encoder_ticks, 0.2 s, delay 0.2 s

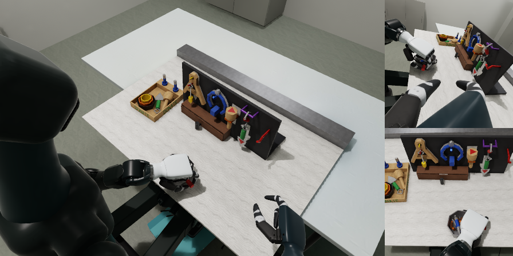R joints -2 -71 -13 -7 30 -4 33, 379 -352 257, 30 89 -33, 94 -22 26, 25, tips -6 69 200, 0 113 197, -12 80 139, -35 88 135, -57 99 133. L joints -24 -7 -45 -21 93 7 -56, 362 -108 59, 12 -34 -93, 89 -38 26, 13, tips -15 90 186, -7 157 172, 5 111 123, 28 117 119, 51 127 115. Camera 28 -422 942, 47 43 -77, 67 -74 0
2024,1240,1901,1963,2388,2008,2426,25,-6,69,200,0,113,197,-12,80,139,-35,88,135,-57,99,133,1770,1971,1532,1811,3108,2131,1413,13,-15,90,186,-7,157,172,5,111,123,28,117,119,51,127,115

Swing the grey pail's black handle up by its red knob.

2024,1240,1901,1963,2388,2008,2426,29,-6,70,200,0,112,197,-12,80,139,-35,88,135,-57,99,133,1796,1988,1579,1783,3019,2136,1481,0,-15,90,186,-7,158,172,5,111,123,28,117,119,51,127,115
